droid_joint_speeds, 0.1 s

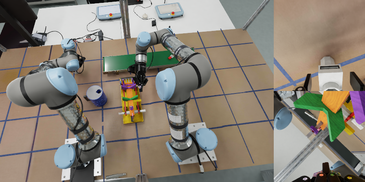R joints 103 -55 74 -38 -70 -40, 337 -62 220, -95 11 -30, 14 -70 -70, 0. L joints -79 -120 -97 -43 104 126, 670 441 77, 10 24 -97, -92 39 1, 65. Camera -36 -11 1019, 42 -3 -91, -11 -99 -2

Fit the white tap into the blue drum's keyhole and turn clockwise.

[0.00, 0.00, 0.00, 0.00, 0.00, 0.00, 1.00, 0.00, -0.03, 0.01, 0.02, 0.00, 0.00, 0.25]
